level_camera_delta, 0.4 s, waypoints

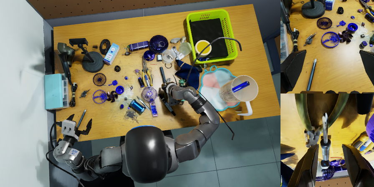R 142 900 194, -18 89 41, -97 -10 -22, 34. L -265 769 11, 22 56 80, 97 -4 -24, 82. Camera 941, 0 99 16, 100 0 0

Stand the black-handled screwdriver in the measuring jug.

R501499508503501500499 L500500500
